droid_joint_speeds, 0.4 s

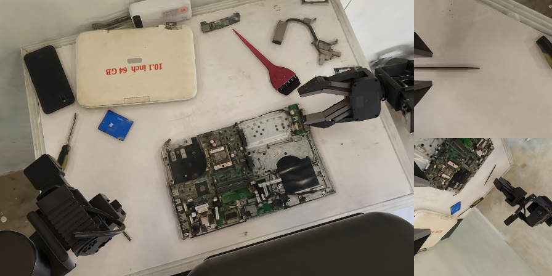R joints 116 -106 -78 -89 -13 -61 15, 341 -192 151, 11 97 -23, 72 8 69, 51. L joints -89 78 -123 -148 152 -13 73, 233 226 58, 0 0 -100, 47 -88 0, 29. Camera 167 47 755, 26 -7 -96, -25 -97 0

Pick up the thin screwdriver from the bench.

[0.00, 0.00, 0.00, 0.00, 0.00, 0.00, 0.00, 0.51, 0.02, -0.01, -0.02, 0.05, -0.02, 0.01, -0.04, 0.72]
